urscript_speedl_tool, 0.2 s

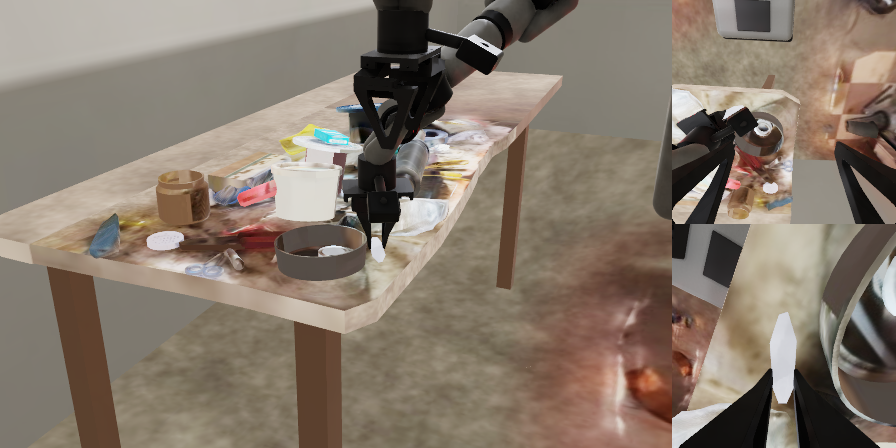R 57 422 956, 0 100 1, -100 0 -4, 18. L 73 201 779, 0 100 0, -39 0 -92, 89. Camera 434, 0 38 92, 100 1 0

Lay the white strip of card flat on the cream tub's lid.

speedl(in_tool([0.000, 0.000, 0.000, 0.00, 0.00, 0.00]), a=5) # right
rq_move(216) # right
speedl(in_tool([0.000, 0.000, 0.000, 0.00, 0.00, 0.00]), a=5) # left
rq_move(2) # left
